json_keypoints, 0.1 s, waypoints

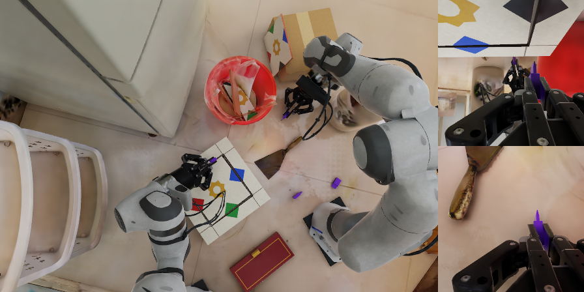R 441 -369 32, -26 66 -71, 93 37 0, 10. L 415 -10 176, 8 -82 -56, 100 9 1, 11. Camera 373 42 1100, 8 -11 -99, -49 -87 5
{"right": {"points": [472.7, -447.5, 116.4, 427.0, -374.3, 31.7, 455.1, -363.0, 31.7]}, "left": {"points": [405.8, 88.5, 243.1, 430.3, -9.1, 175.9, 399.9, -11.7, 175.6]}}

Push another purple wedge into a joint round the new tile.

{"right": {"points": [472.5, -447.8, 116.4, 431.4, -372.7, 31.7, 450.0, -365.3, 31.6]}, "left": {"points": [405.7, 86.2, 205.9, 425.7, -13.4, 141.3, 405.8, -15.5, 141.4]}}
